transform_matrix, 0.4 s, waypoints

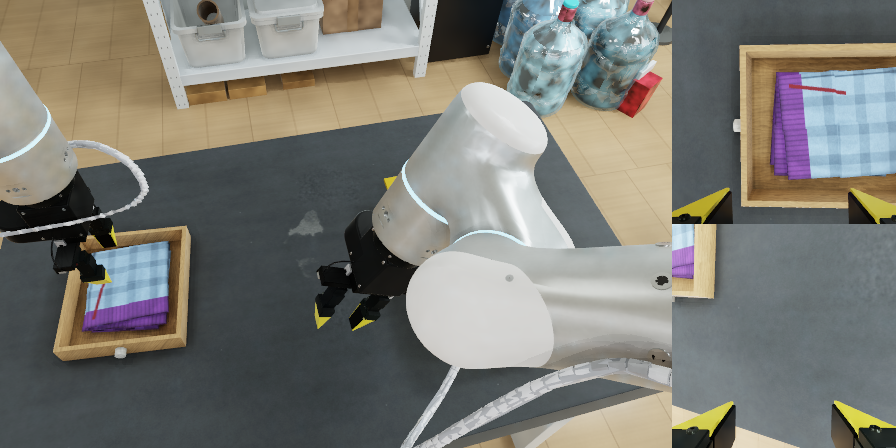R 483 20 192, 0 50 -87, 1 -87 -50, 50. L 643 345 196, -1 0 -100, 100 -6 -1, 58. Camera 166 82 862, 58 -11 -81, -19 -98 0
right matrix: 1.000 0.012 0.000 0.483 0.010 -0.868 0.496 0.020 0.006 -0.496 -0.868 0.192; gripper: 0.050
left matrix: 0.060 0.998 -0.013 0.643 0.998 -0.060 -0.003 0.345 -0.003 -0.013 -1.000 0.196; gripper: 0.058

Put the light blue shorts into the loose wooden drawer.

right matrix: 1.000 0.011 0.000 0.483 0.010 -0.868 0.497 0.020 0.006 -0.496 -0.868 0.192
left matrix: 0.060 0.998 -0.002 0.648 0.998 -0.060 -0.006 0.341 -0.006 -0.001 -1.000 0.211; gripper: 0.059
